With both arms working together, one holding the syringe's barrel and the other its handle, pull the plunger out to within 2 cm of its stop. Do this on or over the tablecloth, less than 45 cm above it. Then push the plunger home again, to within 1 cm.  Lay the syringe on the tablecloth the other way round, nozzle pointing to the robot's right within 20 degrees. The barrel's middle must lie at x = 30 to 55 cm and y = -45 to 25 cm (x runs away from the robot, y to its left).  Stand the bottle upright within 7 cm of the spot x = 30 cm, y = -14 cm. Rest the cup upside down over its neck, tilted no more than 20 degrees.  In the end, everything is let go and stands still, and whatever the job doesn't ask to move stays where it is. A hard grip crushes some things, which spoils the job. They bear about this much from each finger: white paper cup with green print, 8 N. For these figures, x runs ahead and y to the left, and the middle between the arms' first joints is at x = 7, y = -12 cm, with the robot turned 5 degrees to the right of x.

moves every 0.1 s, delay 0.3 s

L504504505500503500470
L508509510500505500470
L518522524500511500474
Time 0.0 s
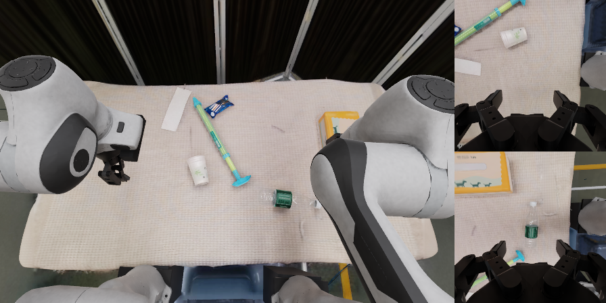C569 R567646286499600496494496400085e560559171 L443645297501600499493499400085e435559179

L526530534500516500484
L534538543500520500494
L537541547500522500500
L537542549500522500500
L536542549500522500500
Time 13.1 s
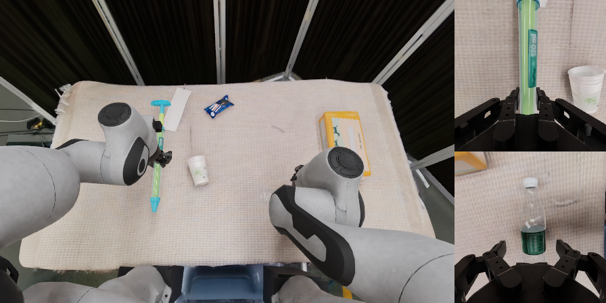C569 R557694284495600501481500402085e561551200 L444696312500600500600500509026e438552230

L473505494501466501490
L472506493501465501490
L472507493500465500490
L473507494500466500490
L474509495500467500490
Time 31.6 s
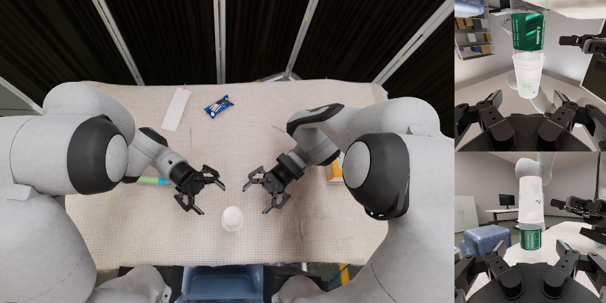C569 R524691278424502436435500576084e575583269 L496673275573475436566500575085e441580277

done
